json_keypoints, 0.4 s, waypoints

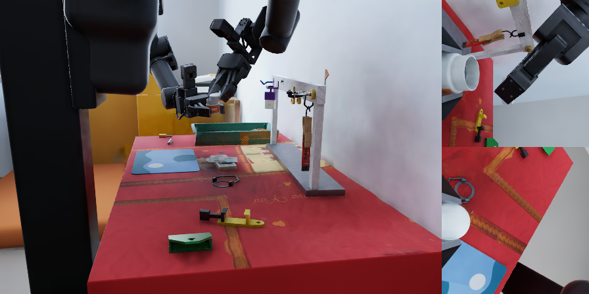R 222 -53 227, -50 -31 -81, -57 82 4, 40. L 221 20 173, 40 -92 -6, -91 -39 -13, 41. Camera 73 -1070 334, 15 96 -24, 99 -15 0
{"right": {"points": [282.7, -16.1, 323.4, 239.3, -78.0, 225.4, 205.1, -28.5, 227.8]}, "left": {"points": [173.1, 130.3, 180.3, 192.7, 8.5, 169.0, 248.8, 32.3, 176.9]}}

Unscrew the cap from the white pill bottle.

{"right": {"points": [265.6, -24.0, 276.3, 201.1, -64.0, 182.8, 192.1, -46.1, 183.5]}, "left": {"points": [169.6, 178.7, 182.3, 207.9, 64.9, 173.1, 226.2, 72.6, 175.7]}}
